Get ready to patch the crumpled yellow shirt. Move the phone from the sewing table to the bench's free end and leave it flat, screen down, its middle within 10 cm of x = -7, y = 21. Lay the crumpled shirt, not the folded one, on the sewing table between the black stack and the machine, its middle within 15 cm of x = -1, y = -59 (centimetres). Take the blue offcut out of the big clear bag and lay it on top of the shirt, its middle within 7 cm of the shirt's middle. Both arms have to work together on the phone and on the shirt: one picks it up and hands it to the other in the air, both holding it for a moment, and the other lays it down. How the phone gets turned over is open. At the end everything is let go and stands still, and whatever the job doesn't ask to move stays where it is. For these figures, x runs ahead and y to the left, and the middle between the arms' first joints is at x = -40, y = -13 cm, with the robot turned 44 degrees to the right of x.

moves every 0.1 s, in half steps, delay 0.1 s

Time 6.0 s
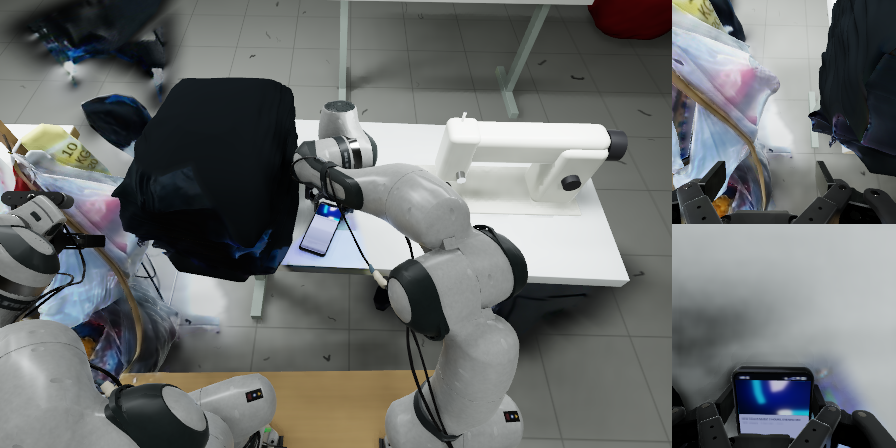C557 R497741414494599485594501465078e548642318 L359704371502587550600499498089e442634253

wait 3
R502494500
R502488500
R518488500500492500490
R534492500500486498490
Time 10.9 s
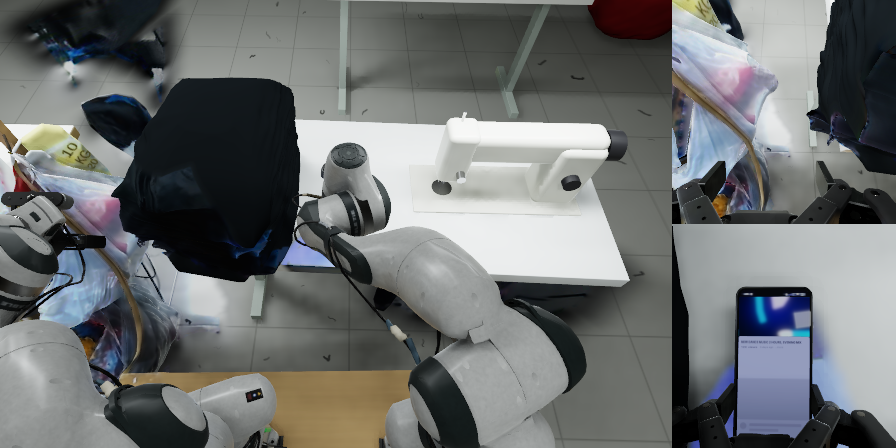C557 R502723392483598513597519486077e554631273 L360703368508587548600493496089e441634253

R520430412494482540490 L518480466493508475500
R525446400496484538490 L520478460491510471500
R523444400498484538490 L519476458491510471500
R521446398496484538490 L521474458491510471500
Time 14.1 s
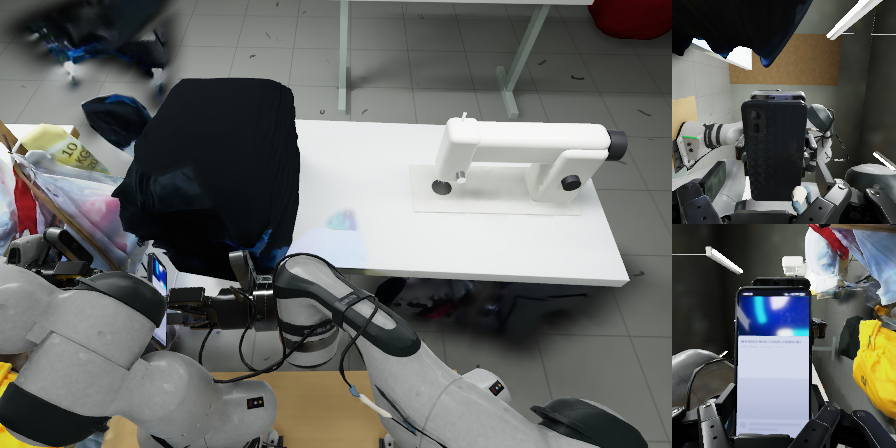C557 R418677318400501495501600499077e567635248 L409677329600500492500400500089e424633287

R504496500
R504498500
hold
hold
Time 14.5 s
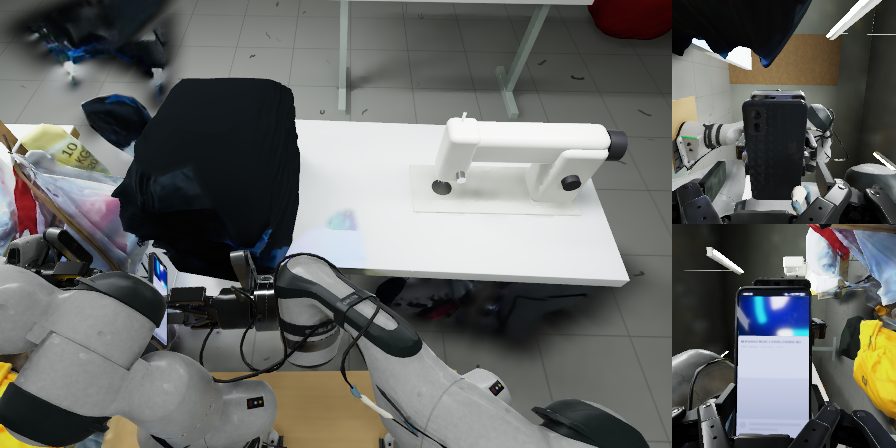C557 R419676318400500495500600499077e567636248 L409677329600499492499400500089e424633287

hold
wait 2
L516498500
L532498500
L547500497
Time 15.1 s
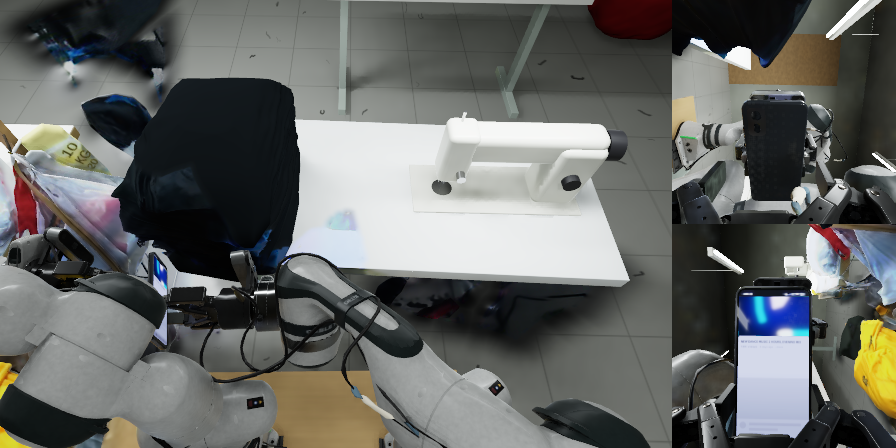C557 R419676318400500495500600499077e568636248 L413676329600499492499400500089e425632282

L547500497
L540500498500498502500
L536500500
L528502497
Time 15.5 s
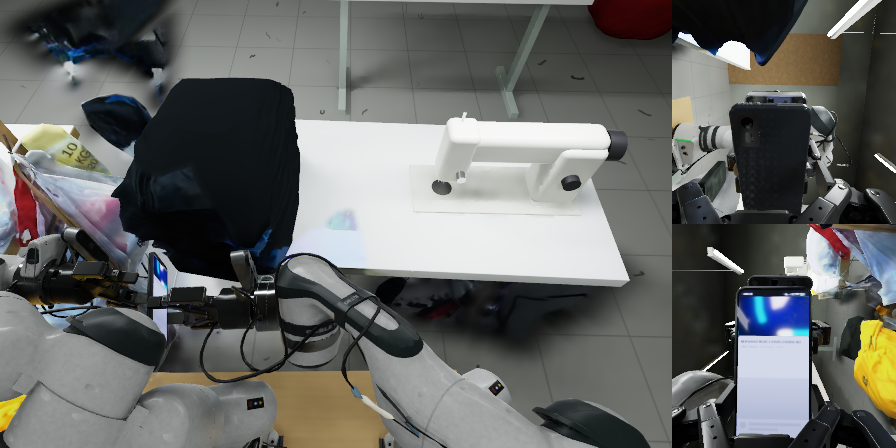C557 R419676318400500495500600499077e568636248 L419676328600500493500400501089e428632273

L526502497
L516504500500500500471
L508502501502500500471
L500502500500500500473
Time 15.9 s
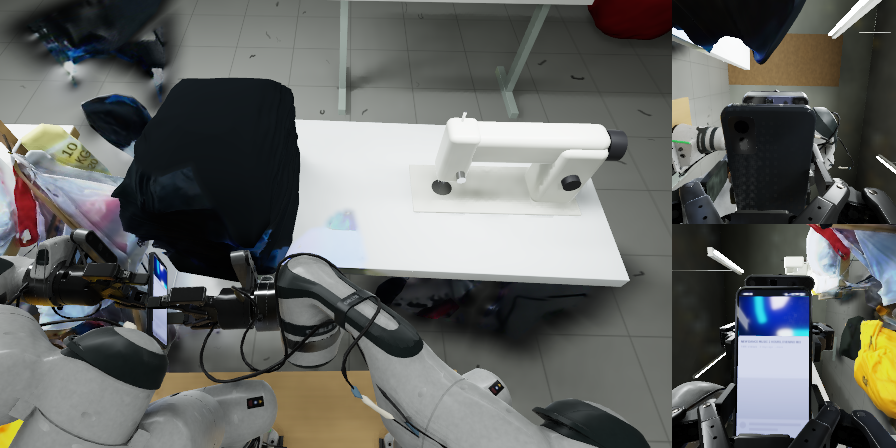C557 R419676318400500495500600499077e568636248 L423676328600500493500400500077e429632268

L500500500500500500484
L500500500500500500484
L500500500500500500484
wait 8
R500500500500500500514
R500500500500500500513
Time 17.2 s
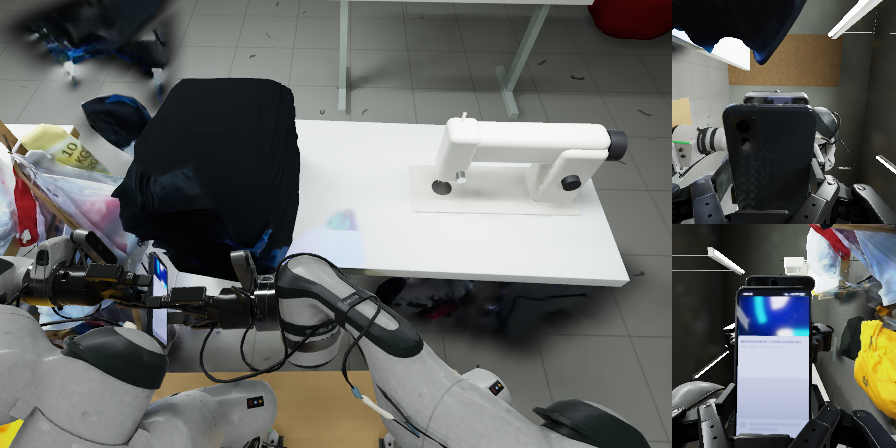C557 R419676318400500495500600499080e568636248 L423676328600500493500400500077e429632268

R500500500500500500513
R500500500502500500506
hold
hold
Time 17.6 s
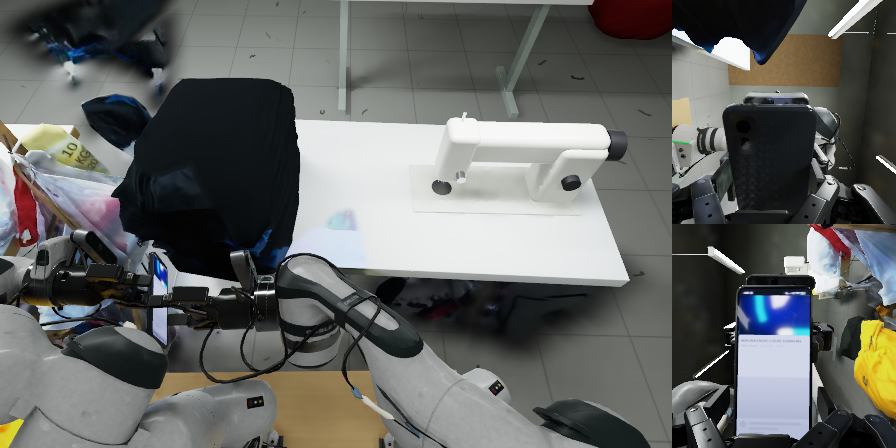C557 R419676318400500495500600500089e568636248 L423676328600500493500400500077e429632269

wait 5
L478500502
L453500503
L429510502497496508490
L426518500493490513490
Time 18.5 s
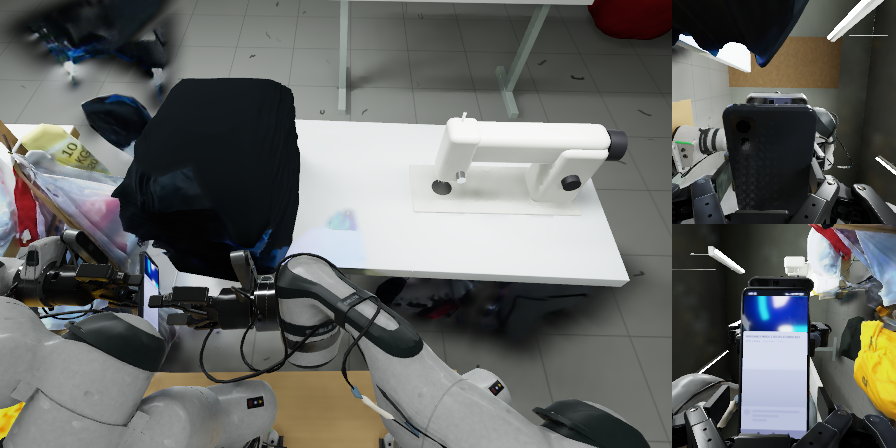C557 R419676318400500495500600500089e568636248 L413678329600503496503400502077e427632273

L439530489487480523490
L452538483485472529490
L468542484484470532490
L477540485485470531490
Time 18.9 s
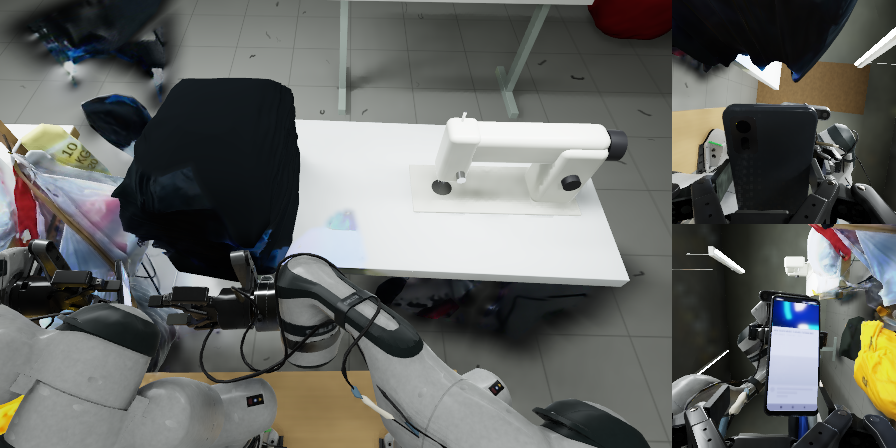C557 R419676318400500495500600500089e568636248 L403684327597522512520403513077e428632271

L479546488485472531490
L477548487485472531490
L475546485485472531490
L477546487485470531490
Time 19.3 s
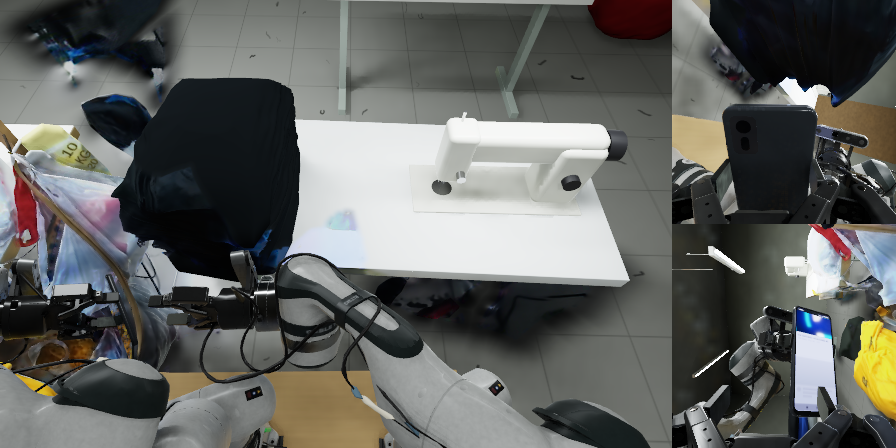C557 R419676318400500495500600500089e568636248 L396694324583547529538413533077e439634254

L477548487483470530490
L475550485483472530490
L474554483483472530490
L474558481481472530490
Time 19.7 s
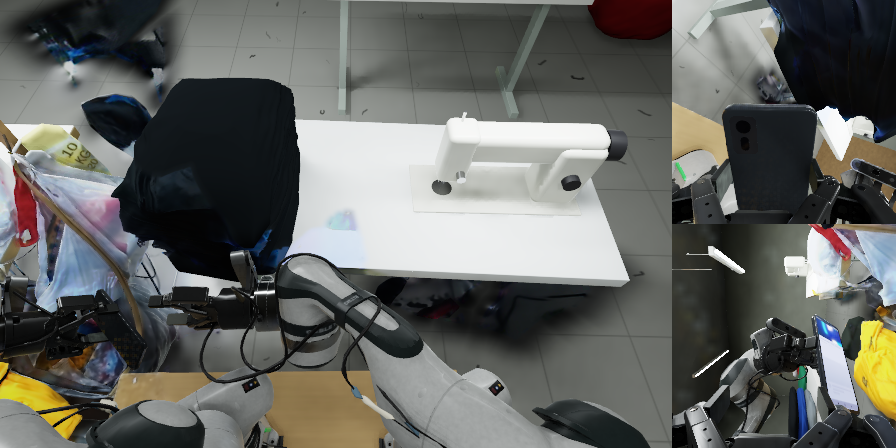C557 R419676318400500495500600500089e568636248 L390705320563568537546428552077e451638245

L474566477481472530490
L474572477479472530490
L473584473477472528490
L471592467475472525490
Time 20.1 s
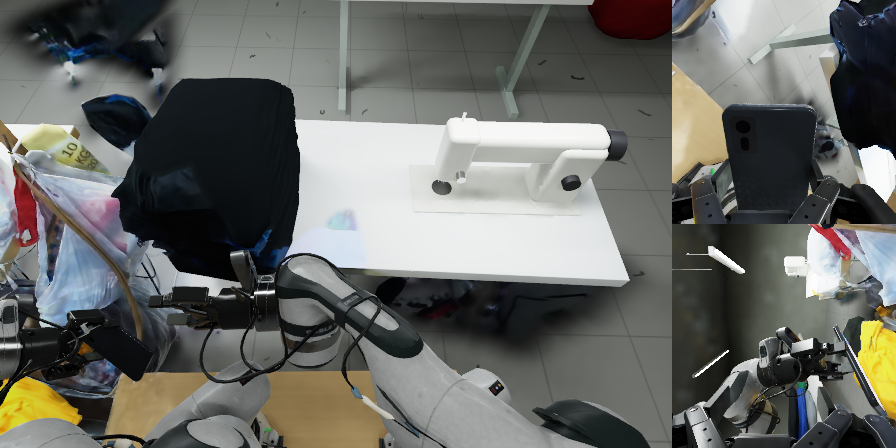C557 R419676318400500495500600500089e568636248 L384720314540585535546449573077e463641243

L472598463476474521490
L474600463474478517490
L478602461475482511490
L478604459475484507490
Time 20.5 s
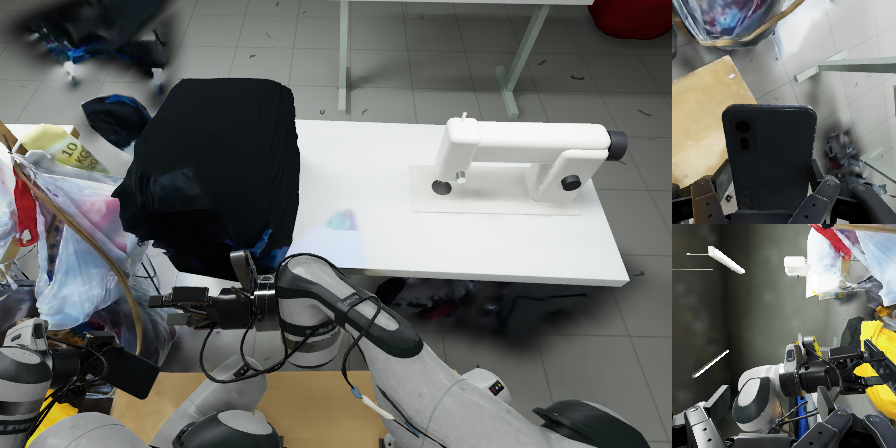C557 R419676318400500495500600500089e568636248 L379741306526594524537468587077e466640248

L479604457477488504490
L480602460478490500490
L482602460478490498490
L482604458480490498490
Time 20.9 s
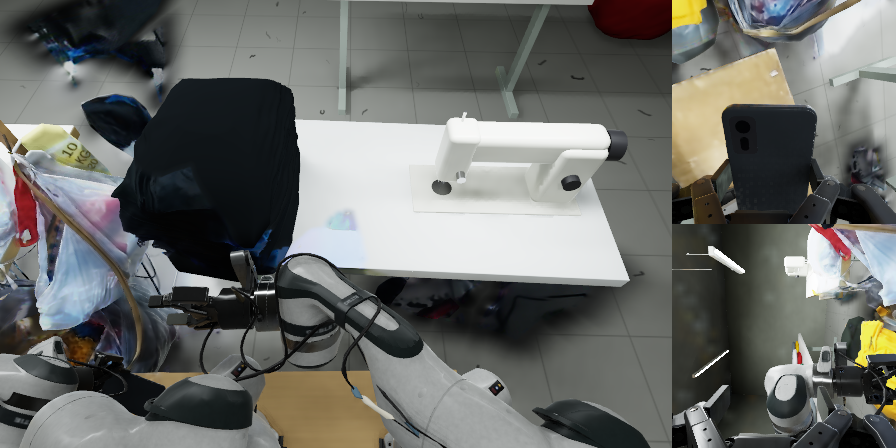C557 R419676318400500495500600500089e568636248 L376760298525596512530481594077e457635257

L484602458480490498490
L483602456480490498490
L482596462480492498490
L483592468482494498490
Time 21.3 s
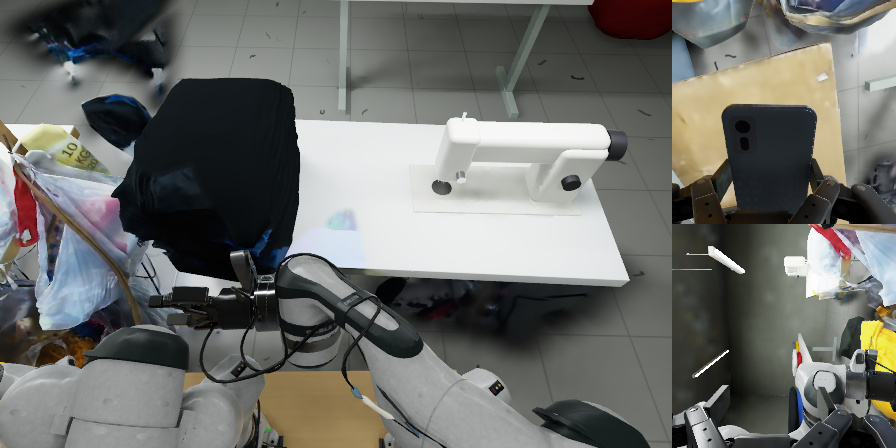C557 R419676318400500495500600500089e568636248 L374781289527596499522494597077e437631271

L488576481490496499490
L491566489494498499490
L496552498
L496548502
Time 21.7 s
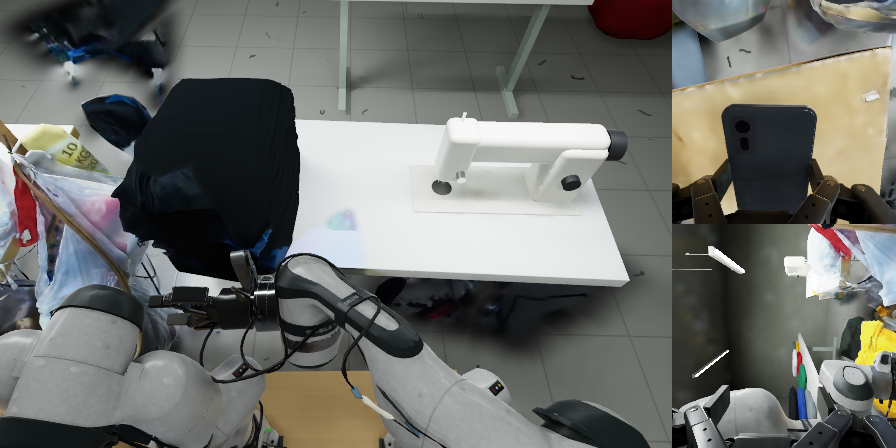C557 R419676318400500495500600500089e568636248 L373796286529596494520500598077e420633284

L496526504
L498508502
L498494502
hold
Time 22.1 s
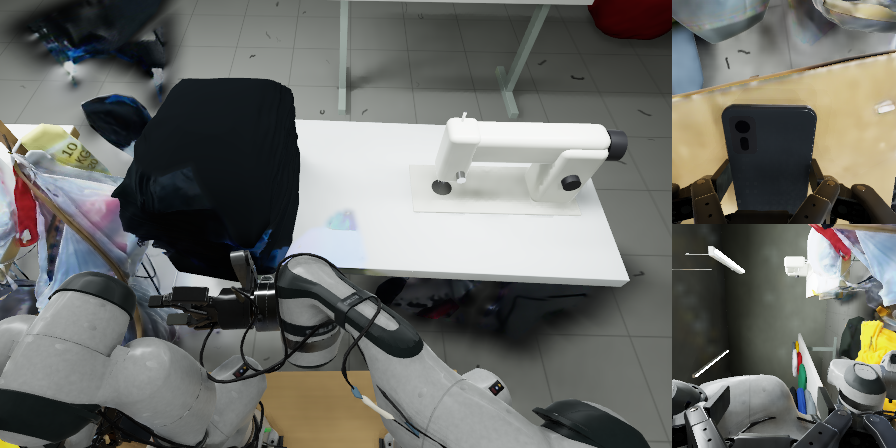C557 R419676318400500495500600500089e568636248 L372799286528596495520500598077e415635288

hold
hold
hold
hold
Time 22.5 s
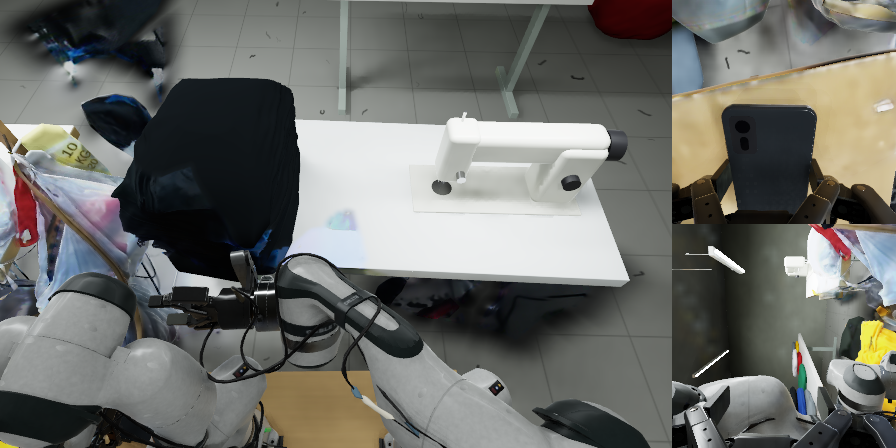C557 R419676318400500495500600500089e568636248 L372799286528596494520500598077e415635288

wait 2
L500502500
L500506500
L500508500
L500508502
L498508502
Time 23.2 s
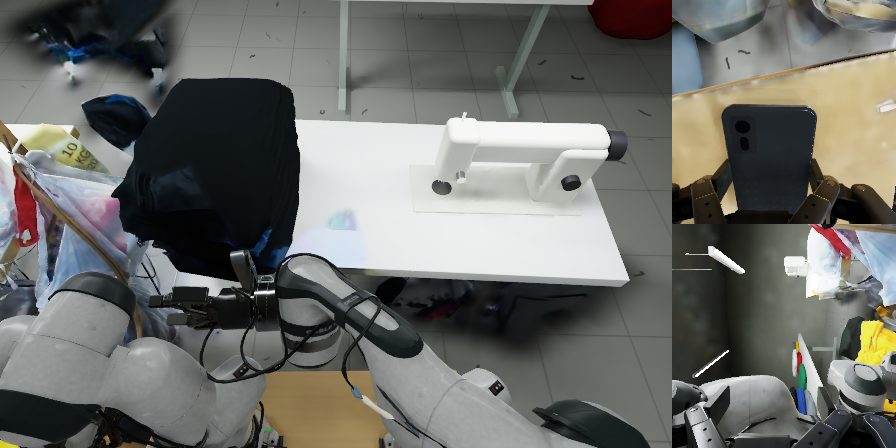C557 R419676318400500495500600500089e568636248 L372800286528596494520500598077e415636289

L498508502
L498508500
L500508502
L498508502
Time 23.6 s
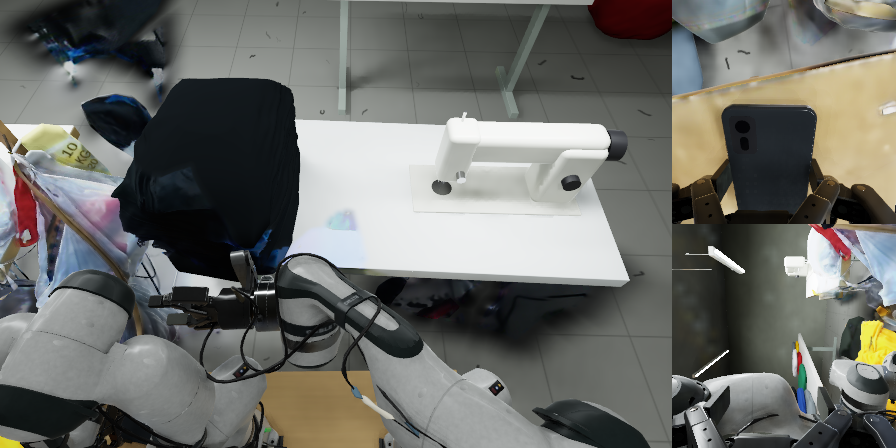C557 R419676318400500495500600500089e568636248 L372801286528596494520500598077e413636290

L498508502
L498508500
L498508500
L498508500
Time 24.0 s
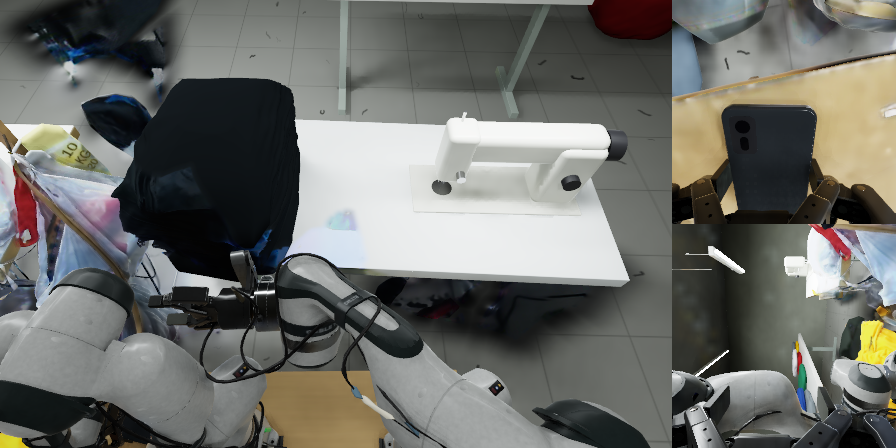C557 R419676318400500495500600500089e568636248 L372802286528596494520500598077e413637291

L498510500
L500512500
L500500500
hold
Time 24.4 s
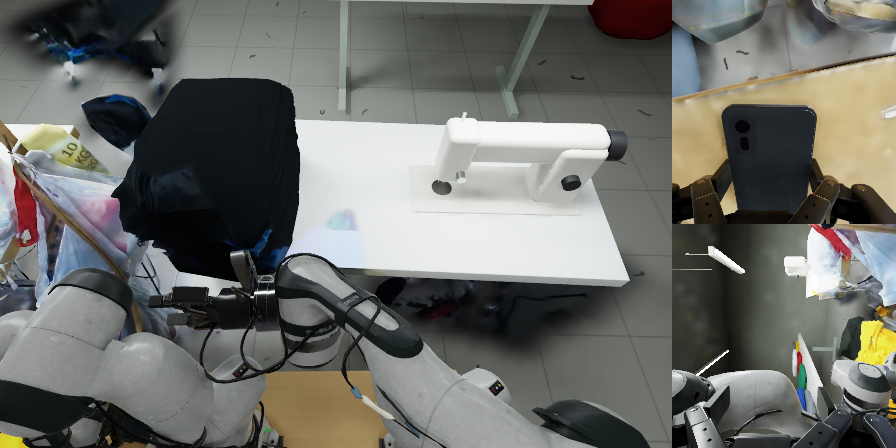C557 R419676318400500495500600500089e568636248 L372802286528596495520499598077e412637291

hold
hold
hold
L500500500500500500514
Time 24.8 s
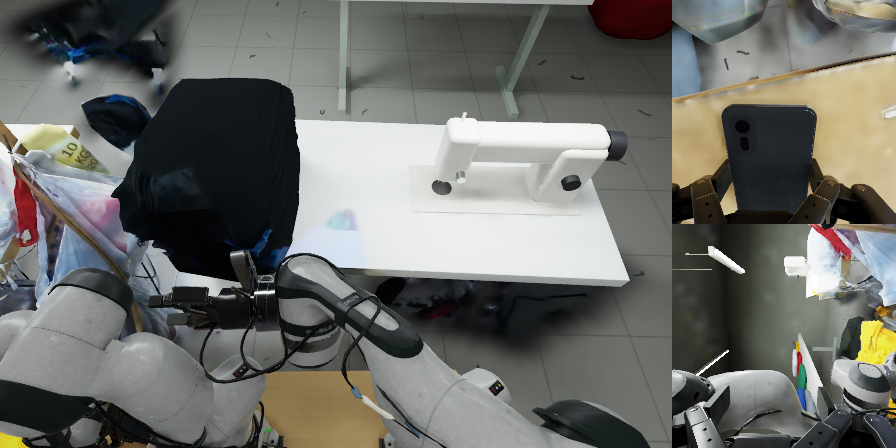C557 R419676318400500495500600500089e568636248 L372802286528596494520500598077e412637291

L500500500500500500513
L500500500500500500513
L500500500500500500505
hold
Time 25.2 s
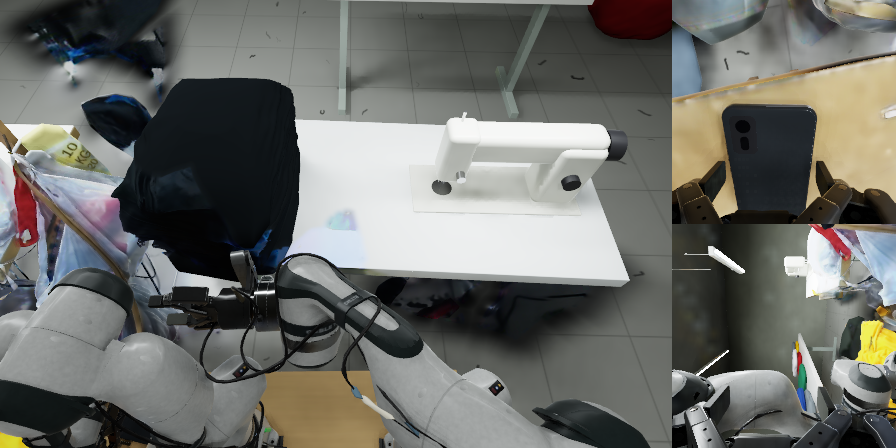C557 R419676318400500495500600500089e568636248 L372802286528596494520500598089e414636290

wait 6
L498478500
L496456500
L478426496502496502500
L465416490502496504500
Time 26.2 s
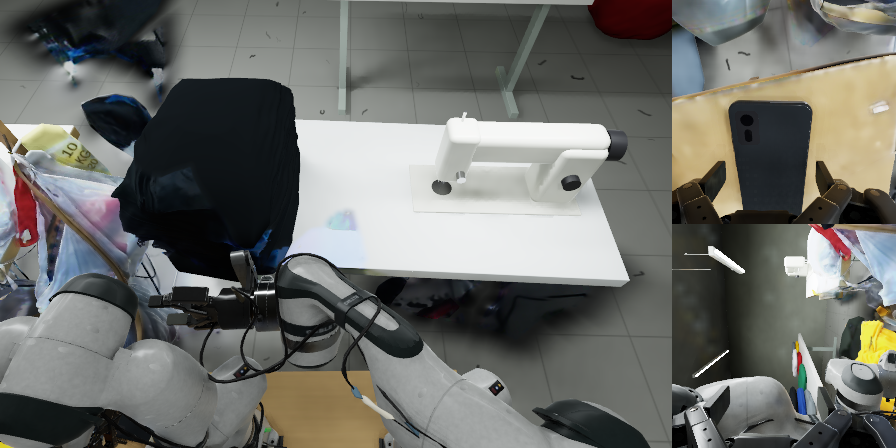C557 R419676318400500495500600500089e568636248 L369792286527596496519499598089e421634283

L444418482499494506490
L432426478499492508490
L420440473499490510484
L418448475501490510493
